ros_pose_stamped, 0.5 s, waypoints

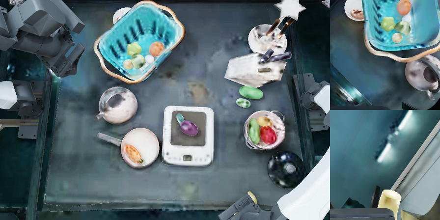R -336 -208 32, -8 10 -99, 85 52 -1, 60. L 79 299 171, 27 -30 -91, -76 -65 0, 62. Camera -233 30 801, 27 -1 -96, -3 -100 0
right_pose: {position: {x: -0.3361, y: -0.2076, z: 0.0320}, orientation: {x: -0.490, y: -0.869, z: -0.026, w: 0.059}}
right_gripper: {position: 0.0600}
left_pose: {position: {x: 0.0788, y: 0.2992, z: 0.1713}, orientation: {x: 0.889, y: -0.409, z: 0.189, w: 0.084}}
left_gripper: {position: 0.0620}

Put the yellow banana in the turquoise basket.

right_pose: {position: {x: -0.3305, y: -0.2105, z: 0.0170}, orientation: {x: -0.490, y: -0.870, z: -0.027, w: 0.045}}
right_gripper: {position: 0.0597}
left_pose: {position: {x: 0.0788, y: 0.2991, z: 0.1715}, orientation: {x: 0.889, y: -0.409, z: 0.189, w: 0.085}}
left_gripper: {position: 0.0617}
